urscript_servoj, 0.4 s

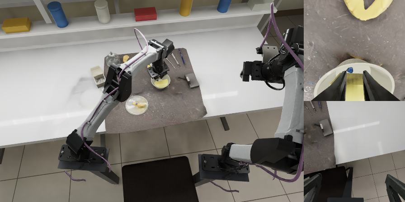R joints -14 74 91 -80 -6 -12, 270 -360 317, 46 -1 -89, -1 -100 0, 90. L joints -35 158 151 -77 0 -67, 441 -2 35, 8 -7 -99, 52 -85 10, 23. Camera -176 5 872, 49 2 -87, 6 -100 1
servoj([-0.2395, 1.2981, 1.5889, -1.3962, -0.1015, -0.2096]) # right
rq_move(0) # right
servoj([-0.6163, 2.7580, 2.6309, -1.3370, 0.0076, -1.1671]) # left
rq_move(189) # left

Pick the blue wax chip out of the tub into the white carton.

servoj([-0.6064, 2.7607, 2.6019, -1.3154, 0.0086, -1.1591]) # left
rq_move(192) # left
